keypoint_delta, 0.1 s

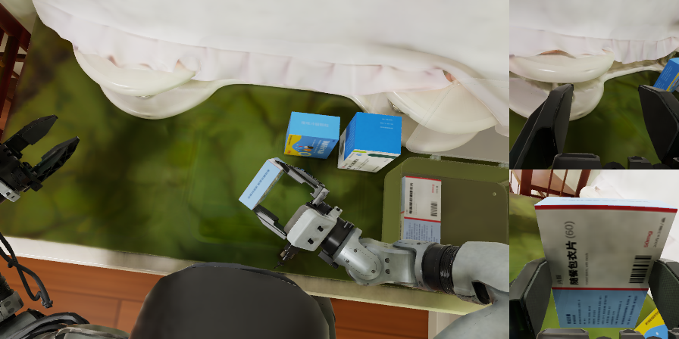R 19 572 113, -78 8 62, 57 -33 75, 62. L -270 535 181, 70 10 71, 71 -22 -67, 50. Camera 702, 0 97 23, 100 0 0

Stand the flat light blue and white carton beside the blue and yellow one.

R434520518559465594600513538 L500500500503499497497501503
